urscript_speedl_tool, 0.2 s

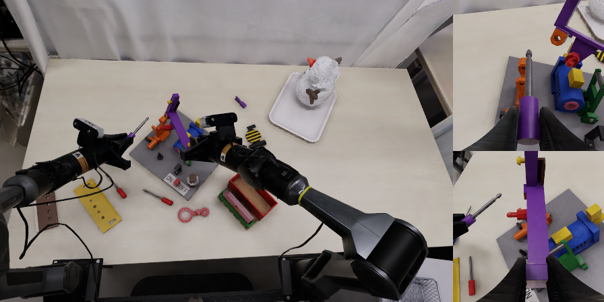R -4 644 318, -54 64 54, 84 35 42, 15. L -198 710 343, 56 47 68, 82 -18 -54, 15. Camera 859, 10 91 41, 99 -11 0

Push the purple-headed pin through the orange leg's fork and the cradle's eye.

speedl(in_tool([0.028, 0.009, 0.030, 0.00, -0.10, -0.49]), a=5) # right
rq_move(255) # right
speedl(in_tool([0.070, 0.111, -0.026, -0.15, 0.08, -0.27]), a=5) # left
rq_move(255) # left
